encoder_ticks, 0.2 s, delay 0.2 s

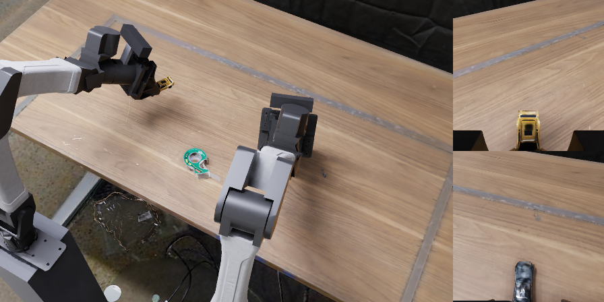R joints 9 115 64 18 -8 -5, 502 -148 37, 79 28 -54, 33 -94 0, 74. L joints 0 99 58 4 23 15, 450 194 90, 74 -38 -55, -46 -89 1, 25. Camera -227 -387 1080, 50 27 -82, 48 -88 0
2150,3354,2776,2249,1952,1987,74,2046,3171,2709,2098,2305,2220,25

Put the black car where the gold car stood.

2164,3410,2814,2278,1963,1999,73,2046,3171,2709,2098,2305,2220,0
